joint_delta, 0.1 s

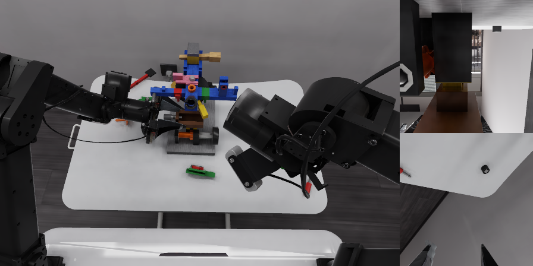R joints 56 79 76 -82 35 -66, 223 -171 279, 49 -27 -83, 79 54 29, 38. L joints -14 126 63 15 70 -131, 370 33 107, -2 -97 -25, 100 -2 1, 46. Camera 0 -1 700, 48 -2 -88, 1 -100 3

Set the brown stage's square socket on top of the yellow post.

R500500500500500500501 L500500501498500500455
